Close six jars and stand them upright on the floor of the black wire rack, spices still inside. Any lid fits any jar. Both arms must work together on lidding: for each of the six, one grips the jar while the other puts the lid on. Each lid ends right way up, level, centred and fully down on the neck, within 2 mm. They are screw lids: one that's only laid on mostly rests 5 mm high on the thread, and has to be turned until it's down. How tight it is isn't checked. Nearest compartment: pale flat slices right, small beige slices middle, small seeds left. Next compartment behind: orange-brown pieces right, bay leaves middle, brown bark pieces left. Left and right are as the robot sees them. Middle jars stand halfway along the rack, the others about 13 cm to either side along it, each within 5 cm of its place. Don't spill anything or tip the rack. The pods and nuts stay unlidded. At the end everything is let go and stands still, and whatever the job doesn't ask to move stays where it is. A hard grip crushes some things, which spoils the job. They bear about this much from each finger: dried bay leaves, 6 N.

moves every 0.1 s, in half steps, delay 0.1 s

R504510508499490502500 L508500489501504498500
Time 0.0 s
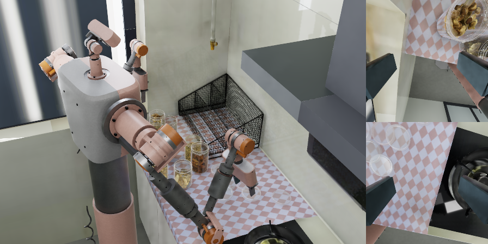C535 R554794557525596515557498418078e513794512 L440795728501600498557498418077e408787694

R507520517499480502500 L516500477502506497500
R519542535498462503500 L533498450505512493500
R528560551497444505500 L545496429507520490500
R537574562495430507500 L559496409506526487500e499512463
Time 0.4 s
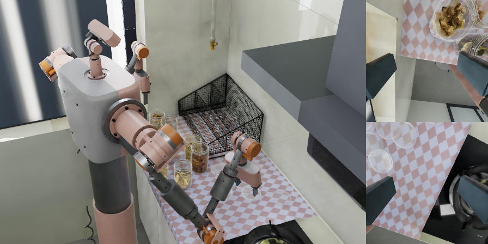C535 R558801562520596519573498432078e513794510 L445794720504600501551499414077e409788691

R543580571494422505500 L567494398506530485500e500510466
R546584574492422504500 L567494393506534485500
R544586573492422504500 L567494393505530486500
R537578565493430503500 L566498392505530486500e502504480
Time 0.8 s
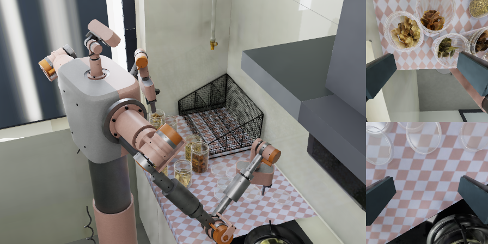C535 R567818576504598521599499484078e520791509 L459793700514599504532499405077e410790682

R532568562493438503500 L565500389503532485500e496504495
R521544544494458501500 L552512390503532485500
R512524528497476500500 L544520392503528485500
R504510515500488500500 L534532389502528487500e472516502
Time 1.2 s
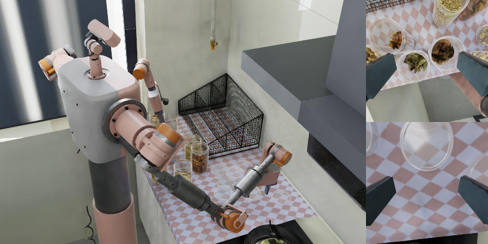C535 R574831586496598517597500523078e527786514 L472794677526597502511500401077e409791678

R500502507 L525542388502528487500e465518515
R498498503 L519548389502530487500
R498498503 L522546386499530487500
R498498503 L521544383498530486500
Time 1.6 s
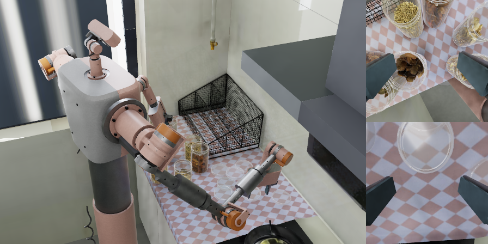C535 R574832587495599517597500526078e528785515 L478802654536593497490500400077e404794677

L522544386498528486500
L518540398498524489500
L515536408497522490500
L510524436497516493500
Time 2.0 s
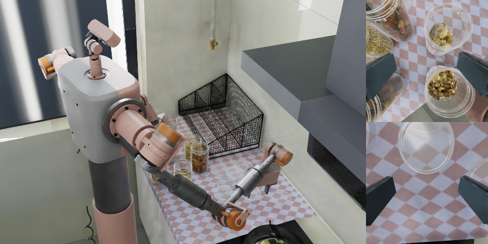C535 R574832587495598517597500526078e528785515 L483810632543590488471501404077e399797674

L504514459495508497500
L502506480
L499500494
hold
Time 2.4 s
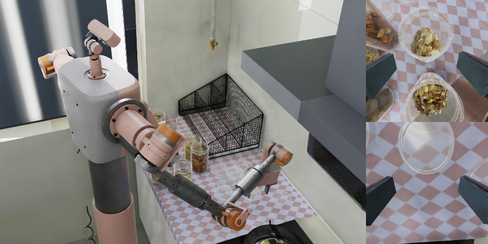C535 R574832587495598517597500526078e528785515 L484813624544588484465501406077e396798669

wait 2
R499516502 L504512501
R496532502 L509526501500498500500
R494550505497500500500 L510542500e475508487
R493560510 L514554498498498499500e468510483
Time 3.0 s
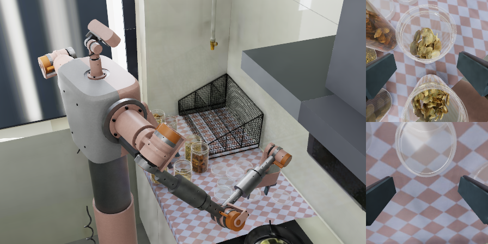C535 R574835588496598517596500526078e527786515 L486817624544588484465501406077e395798669

R494540515500502500500 L516540494
R496518519 L519520491
R497506518 L516508491
R497502515 L511504495
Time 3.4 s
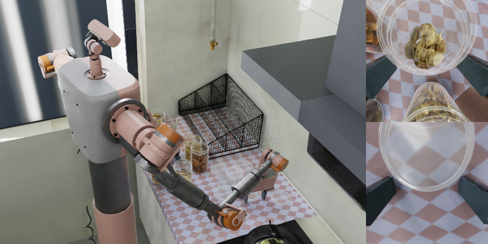C535 R573843591496599517597500526078e525787517 L489824623545588484466500406077e392799666

R498500510 L507500497e498500486
R498500506 Le494502484
R500500503500500500494 L498500499498500499494
R500500500500500500494 L498500499500500500494
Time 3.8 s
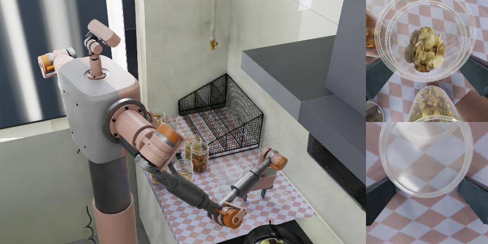C535 R572843593496599517597500526078e525787519 L491824622545588484466500406077e393799664

R500500500500500500489 L500500500500500500489
R500500500500500500494 L500500500500500500494
R500500500500500500494 L500500500500500500494
R500500500500500500494 L500500500500500500494
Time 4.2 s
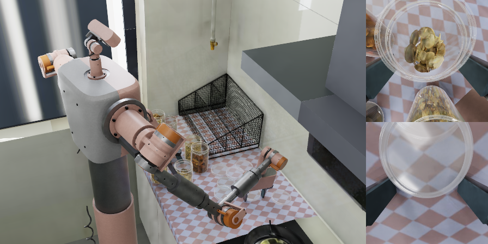C535 R572843593495599517597500526077e525787519 L490824622545588484466500406077e393799664

R500500500500500500504 L500500500500500500504
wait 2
R501482496 L506488499
R501466491 L511474498500498500500
R477444494497476498500 L546476483498490499500
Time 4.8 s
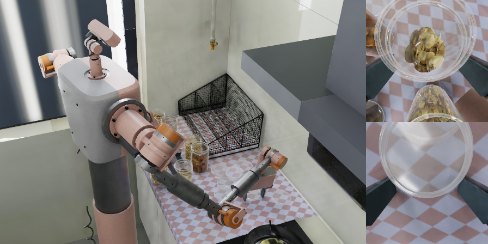C535 R572841593495599516597500526077e525787519 L490823622544588484466500406077e394798664

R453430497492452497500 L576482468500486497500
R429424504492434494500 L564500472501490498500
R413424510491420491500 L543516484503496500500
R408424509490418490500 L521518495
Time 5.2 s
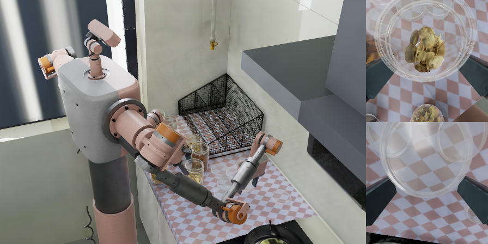C535 R561826592493599509579500561077e529784520 L503821618547588488474500403077e405794664

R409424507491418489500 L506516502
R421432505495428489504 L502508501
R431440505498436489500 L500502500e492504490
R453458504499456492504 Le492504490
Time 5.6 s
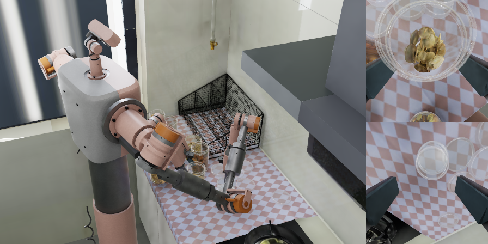C535 R543811594497600501532500595070e533781525 L504824617546588488475500403077e407793666

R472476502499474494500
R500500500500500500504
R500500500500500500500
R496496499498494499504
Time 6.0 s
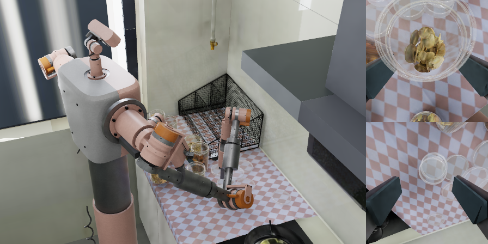C535 R538807594500600500518500598063e534779527 L504824617546588488475501403077e407793665

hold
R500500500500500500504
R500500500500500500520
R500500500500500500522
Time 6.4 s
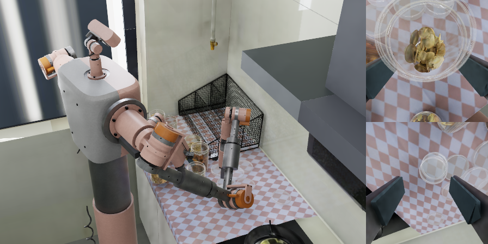C535 R538807594501600500517500599064e534779527 L504824617546588488475501403077e407793665

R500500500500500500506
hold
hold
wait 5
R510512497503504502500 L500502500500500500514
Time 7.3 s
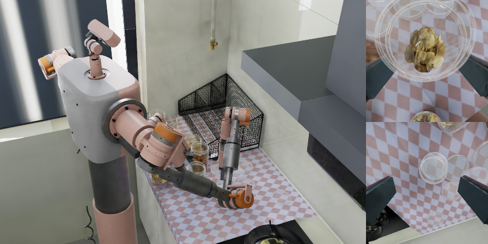C535 R538807594501600500517500599078e534779527 L504824617546588488475501403077e407793665

R518524495506510502500
R536548491511518505500 L492504504499500494500
R549568490517524507500 L485506507497500490500
R552574485520528507500 L488514504492500470500
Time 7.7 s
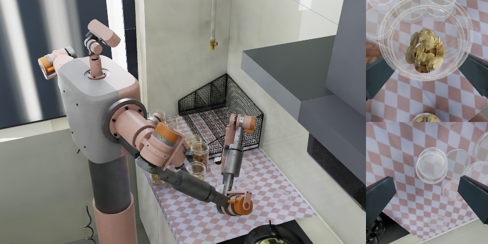C535 R543814594498600507525494597078e532782520 L504823618549586487475500403078e403795666

R549574486520528507500 L494516501485500448500e348552511
R536554486511520505500 L493524503488500458500e365538494
R521534491508512503500 L500524503494498474500
R510514497504504501500 L508512499496498488500
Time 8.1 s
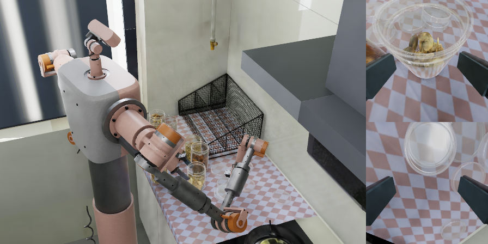C535 R552827591497598518541484590078e527787508 L504826617572567481474500403078e381802667

R502504497 L511504495e487500466
L508500499e494500467
hold
L500500497500500500494
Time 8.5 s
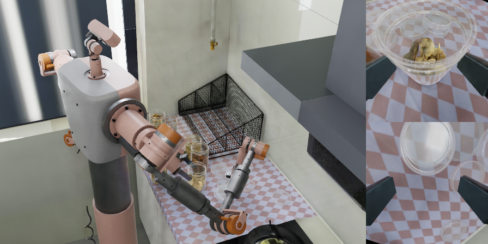C535 R552828591497598520542483589078e526787507 L506826617575564481475500403078e378803663

L498500499500500500494
L500500500500500500489
L500500500500500500494
L500500500500500500494
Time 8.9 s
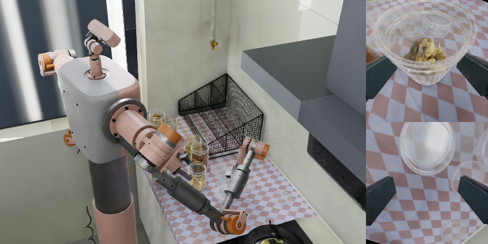C535 R552828591497598520542483589078e526787507 L506826617575564481475500403077e378803663

L500500500500500500494
L500500500500500500504
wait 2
R497516505
R493530510
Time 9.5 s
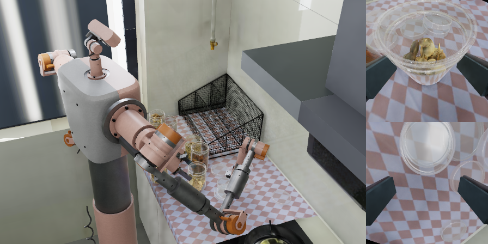C535 R552828591497598520542483589078e526787507 L506826617575564481475500403077e378803663

R494546513
R495558514502500501500
R489542512
R483522510
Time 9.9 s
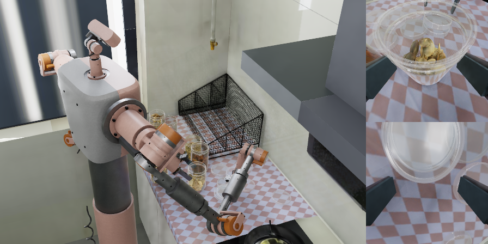C535 R552837594497598521542482589078e523789507 L506826617575564481475500403077e378803663

R484510509
R488502506
R490500503
R492500501
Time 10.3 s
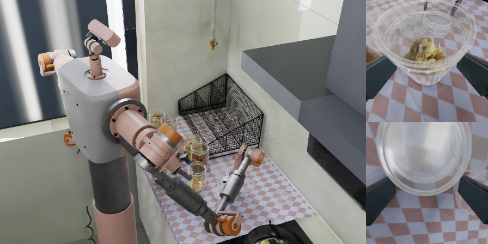C535 R549839596497598521542482589078e521790508 L506826617575564481475500403077e378803663

R494500501500500500494
R497500500500500500494
R500502500500500500489
R500502500499500502494
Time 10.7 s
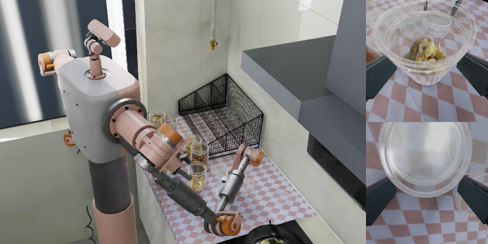C535 R549839596497598521542482589077e521790508 L506826617575564481475500403077e378803663

R500500500499500502494
R500500500500500500494
R500500500500500500504
hold
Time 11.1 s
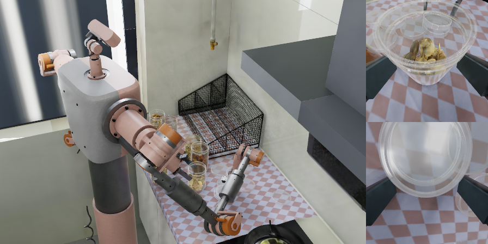C535 R548839596497598521542483589077e521790508 L506826617575564481475500403077e378803663

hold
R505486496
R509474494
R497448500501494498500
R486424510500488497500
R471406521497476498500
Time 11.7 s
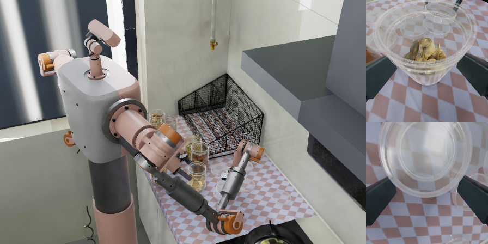C535 R547832595496598519539484591077e524788510 L506826617575564481475500403077e378803663

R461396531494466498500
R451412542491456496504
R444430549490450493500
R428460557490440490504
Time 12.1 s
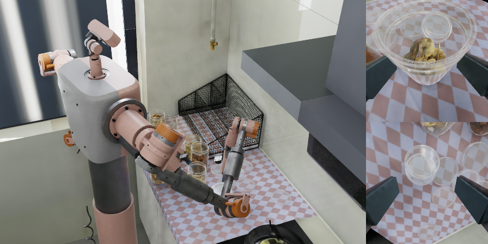C535 R539813602493599513513488598069e531783522 L506826617575564481475500403077e378803663

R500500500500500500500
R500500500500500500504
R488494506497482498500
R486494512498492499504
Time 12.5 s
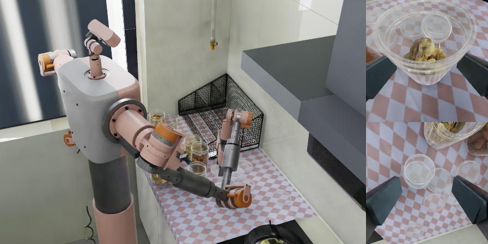C535 R534811605494599509496491600062e533780529 L506826617575564481475500403077e378803663

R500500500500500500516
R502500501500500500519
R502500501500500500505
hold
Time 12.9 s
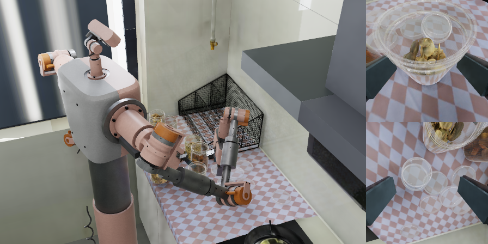C535 R532810606494599508494491599078e533780531 L506826617575564481475500403077e378803663

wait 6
R508516496498500486500
R516532491494498474500
R525550486490498459500
R531564483489498446500
